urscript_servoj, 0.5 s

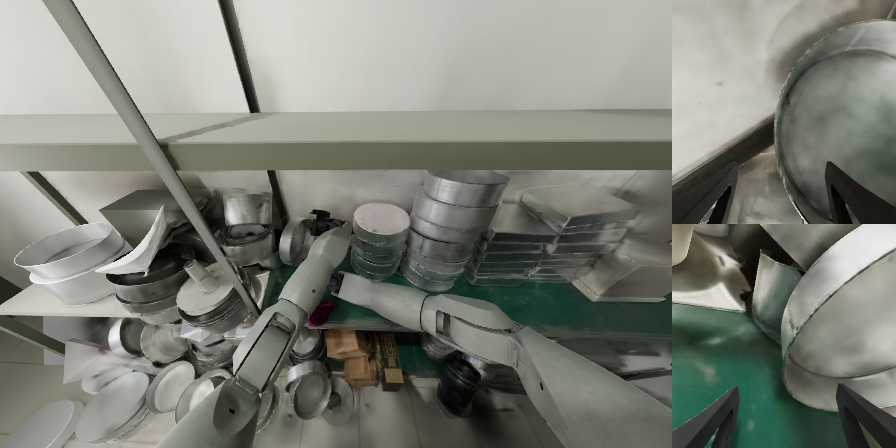R joints -56 -12 89 59 -27 9 -3, 712 224 72, 55 80 -23, 75 -36 56, 69. L joints 43 5 -32 -62 -115 44 65, 848 177 233, 69 64 -33, -53 14 -83, 65. Torso joints -310. Base. Camera 153 62 730, 80 0 -60, -1 -100 -1
servoj([-0.9709, -0.2054, 1.5550, 1.0227, -0.4654, 0.1488, -0.0444]) # right
rq_move(59) # right
servoj([0.7557, 0.0843, -0.5565, -1.0778, -2.0032, 0.7726, 1.1404]) # left
rq_move(72) # left
set_torso([-0.310])
set_base([0.000, 0.000, 0.0000])

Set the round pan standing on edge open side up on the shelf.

servoj([-0.9686, -0.1886, 1.5514, 0.9767, -0.4650, 0.1579, -0.0328]) # right
servoj([0.7583, 0.0765, -0.5477, -1.0467, -1.9967, 0.7709, 1.1037]) # left
rq_move(70) # left
set_base([0.000, 0.000, 0.0002])
